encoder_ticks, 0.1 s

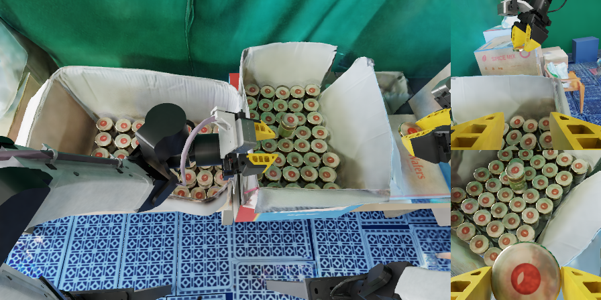R joints -43 87 69 -66 -40 -78, 280 -387 494, 49 42 -76, 62 -78 -3, 48. L joints -40 106 40 64 48 8, 255 -95 505, 4 -100 -1, -99 -4 -14, 34. Camera 53 5 888, 46 -5 -89, -5 -100 3
1562,3044,2834,1300,1596,1159,48,1597,3251,2505,2782,2594,2145,34

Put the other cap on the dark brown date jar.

1521,3063,2865,1356,1615,1249,42,1559,3270,2487,2833,2490,2038,46
